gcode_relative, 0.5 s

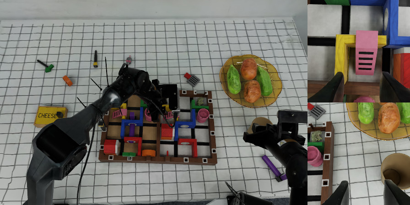R 202 -321 240, 66 -6 -75, -10 -100 0, 31. L 330 -64 102, -1 -41 -91, -100 5 -1, 32. Camera 0 -2 866, 42 -3 -91, -4 -100 2

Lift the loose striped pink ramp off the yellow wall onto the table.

T1 G91 G1 X0.0 Y0.5 Z1.0 A0.1 B-0.3 C0.0 S31.0
T2 G91 G1 X-0.5 Y-1.3 Z-2.9 A0.0 B0.0 C0.0 S30.8
